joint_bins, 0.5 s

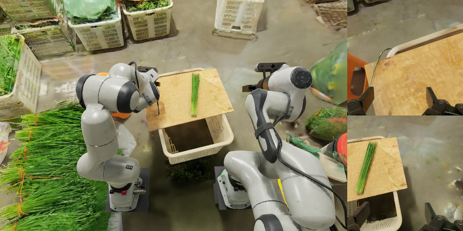R joints -6 -64 -5 -162 -2 126 -9, 350 -360 407, 48 -2 -88, 0 -100 3, 88. L joints -7 23 -13 -135 -42 194 35, 614 178 112, 55 -9 -83, -16 -99 1, 84. Camera -197 45 1205, 46 -1 -89, -2 -100 0

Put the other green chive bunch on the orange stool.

128 128 128 128 128 128 128 255 7 140 229 144 130 91 76 245
